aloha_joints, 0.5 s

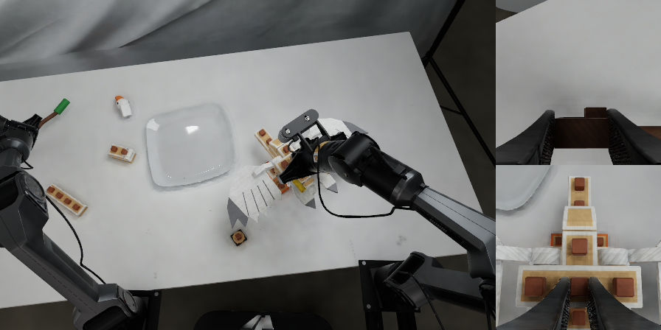R joints 34 78 -52 -4 40 8, 276 -122 175, 44 25 -86, 48 -88 -1, 13. L joints 32 129 -91 53 28 -72, 469 616 70, 37 59 -72, 84 -55 -1, 36. Camera -20 -13 840, 40 1 -92, -11 -99 -6
[0.565, 2.256, -1.588, 0.925, 0.495, -1.258, 0.36, 0.590, 1.359, -0.903, -0.066, 0.695, 0.137, 0.13]

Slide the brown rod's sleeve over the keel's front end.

[0.709, 2.203, -1.463, 1.132, 0.034, -1.086, 0.00, 0.590, 1.359, -0.903, -0.066, 0.695, 0.137, 0.00]
